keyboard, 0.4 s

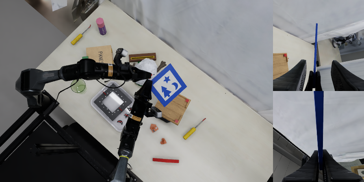R 49 850 242, 35 -34 87, -30 84 45, 4. L 36 824 271, 95 32 2, 30 -85 -43, 36. Camera 1273, 0 97 24, 100 0 0

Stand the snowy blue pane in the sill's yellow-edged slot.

R> x4 L> r1 s2 x1
